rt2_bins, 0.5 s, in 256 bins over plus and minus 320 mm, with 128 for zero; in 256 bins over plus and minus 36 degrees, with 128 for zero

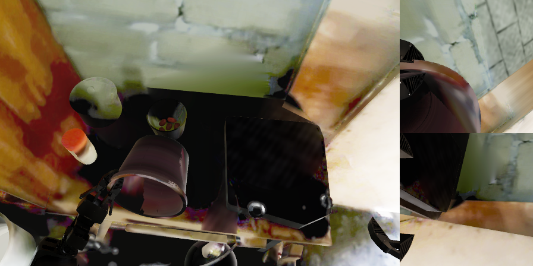R 366 -452 242, 90 33 -29, 35 -94 2, 94. L 438 276 205, 77 -55 34, -32 -78 -54, 11. Camera 155 21 995, 48 2 -88, 5 -100 0

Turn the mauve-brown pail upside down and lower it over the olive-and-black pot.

0 128 128 128 128 128 128 0 125 128 119 131 104 122 255
